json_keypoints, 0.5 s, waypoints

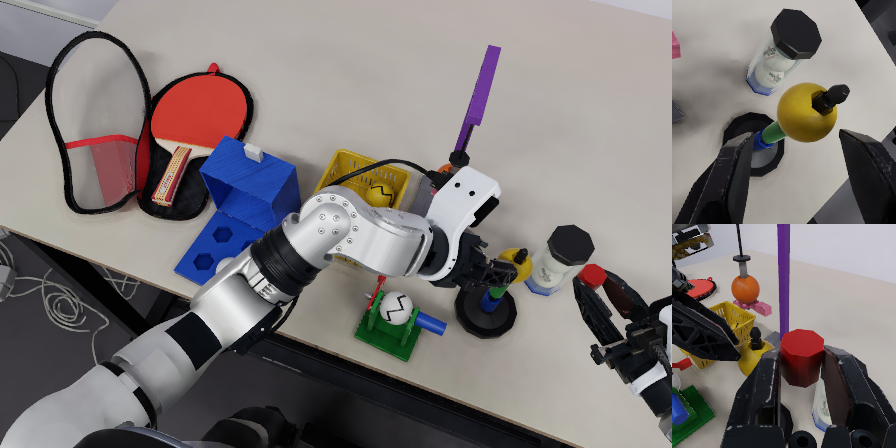R 366 -200 196, 70 69 -17, 70 -71 0, 23. L 368 -107 150, 49 -61 -63, -44 -79 43, 50. Camera 74 -59 687, 43 21 -88, 44 -90 0
{"right": {"points": [281.9, -283.1, 215.9, 351.0, -184.8, 195.5, 381.0, -215.1, 195.6]}, "left": {"points": [310.2, -33.8, 225.7, 353.2, -134.4, 165.3, 383.7, -79.3, 135.4]}}

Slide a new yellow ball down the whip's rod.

{"right": {"points": [290.3, -246.1, 219.0, 367.1, -155.4, 199.7, 381.2, -169.6, 199.4]}, "left": {"points": [296.2, -3.2, 238.0, 337.7, -105.7, 179.7, 369.5, -51.4, 148.9]}}
